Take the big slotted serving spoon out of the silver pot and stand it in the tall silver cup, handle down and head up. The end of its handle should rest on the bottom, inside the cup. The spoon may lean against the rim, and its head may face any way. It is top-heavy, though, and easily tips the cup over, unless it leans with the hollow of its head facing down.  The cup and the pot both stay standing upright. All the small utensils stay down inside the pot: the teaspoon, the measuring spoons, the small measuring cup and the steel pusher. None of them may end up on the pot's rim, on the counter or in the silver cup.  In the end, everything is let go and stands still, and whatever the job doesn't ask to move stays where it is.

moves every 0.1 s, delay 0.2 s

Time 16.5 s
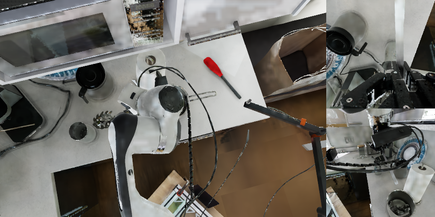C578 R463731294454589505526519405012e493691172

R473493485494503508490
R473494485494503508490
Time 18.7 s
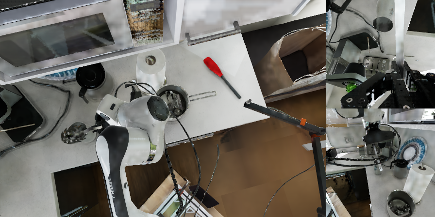C578 R438726280435575494523513404012e494690166

R502501506
R501501504
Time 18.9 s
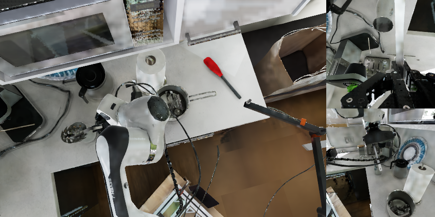C578 R439726280435575495522512403012e494690166

R500501503
R499500502
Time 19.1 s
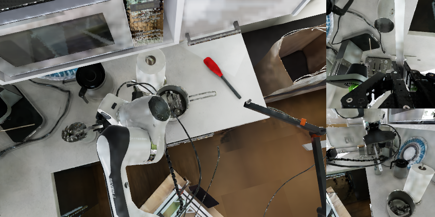C578 R439726281434575495521513403012e494690166

hold
hold
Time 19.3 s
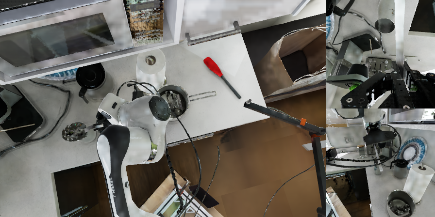C578 R439726281434575496521513403012e494690166

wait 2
R486497499499499502490
R472495498498499504490
R460494497497500506490
